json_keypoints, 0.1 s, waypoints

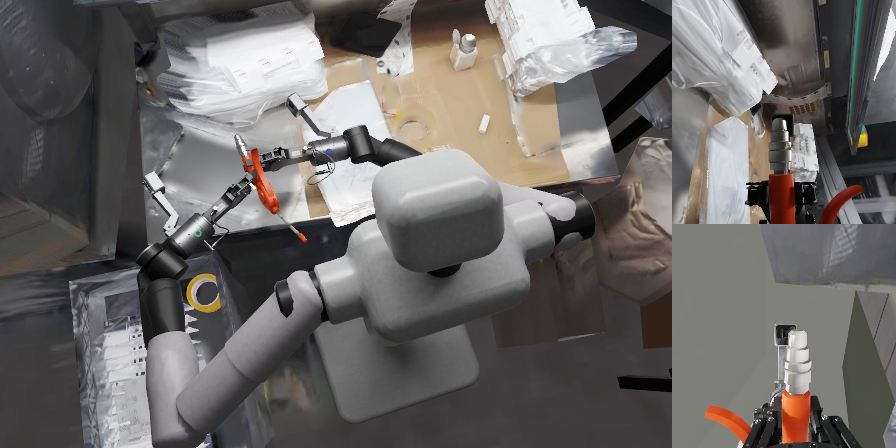R 347 251 187, -2 97 24, 3 24 -97, 25. L 314 256 191, 51 -84 -19, -3 -24 97, 35. Camera -113 200 1357, 23 -7 -97, -30 -95 0
{"right": {"points": [348.7, 134.1, 158.4, 345.8, 245.2, 208.9, 347.3, 255.9, 165.2]}, "left": {"points": [251.9, 356.0, 214.4, 312.6, 248.9, 217.9, 314.5, 262.4, 164.5]}}

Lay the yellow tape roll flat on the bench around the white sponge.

{"right": {"points": [350.6, 110.6, 154.0, 348.2, 224.5, 192.9, 348.7, 229.4, 173.5]}, "left": {"points": [216.2, 395.2, 208.7, 285.1, 293.8, 196.5, 283.7, 314.4, 144.7]}}
